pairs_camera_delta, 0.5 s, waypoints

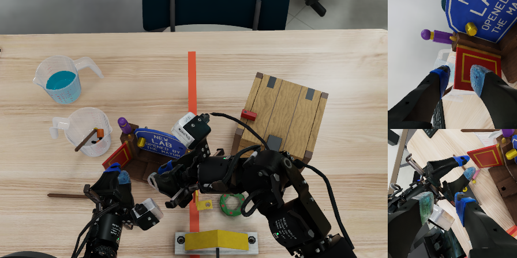R -62 78 681, -83 7 55, 48 -41 77, 22. L -142 78 787, 10 -81 57, 33 57 75, 23. Camera 865, 0 -43 -90

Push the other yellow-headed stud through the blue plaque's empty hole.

R: position x=-37 y=+40 z=+55 rotation rx=+11.8 ry=+5.0 rz=-10.4 grip=+1 | L: position x=-65 y=+32 z=-31 rotation rx=-4.4 ry=+8.9 rz=+6.9
